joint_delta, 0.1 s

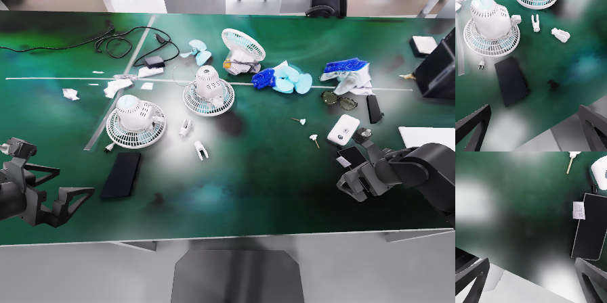R joints 4 45 14 -111 -42 5 74, 425 -294 145, 26 15 -95, 49 -87 0, 99. L joints -34 -40 30 120 52 -25 -57, 371 364 240, 60 -28 -75, -43 -90 0, 99. Torso joints 20. Base. Camera 215 28 633, 51 2 -86, 1 -100 -1

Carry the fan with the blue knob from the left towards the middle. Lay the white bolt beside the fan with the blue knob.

B510500500
